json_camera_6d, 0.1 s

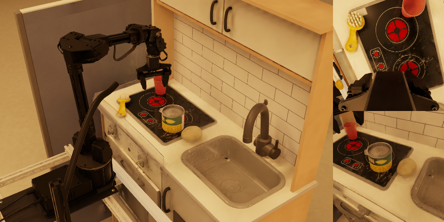R -35 -78 1260, 0 78 62, 96 -17 20, 51. Camera 759, -1 -83 -56
{"arm": {"position": [-0.035, -0.078, 1.260], "rotation": [-0.263, -0.601, 0.755, 0.965, -0.167, 0.204], "gripper": 0.051}}

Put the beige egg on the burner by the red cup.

{"arm": {"position": [-0.013, -0.065, 1.243], "rotation": [0.027, -0.617, 0.787, 0.999, -0.001, -0.035], "gripper": 0.051}}
